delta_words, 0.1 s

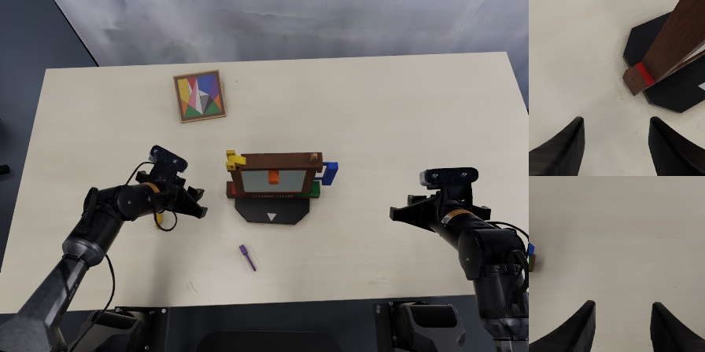R 296 672 217, 0 82 57, 100 -1 1, 36. L -168 742 269, 35 82 45, 85 -8 -52, 42. Camera 907, -1 93 37, 100 1 0

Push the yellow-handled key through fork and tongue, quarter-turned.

R right 0 tipaway 0 open 1 L left 49 down 48 near 9 tipaway 1 ccw 15 tipleft 2 close 1
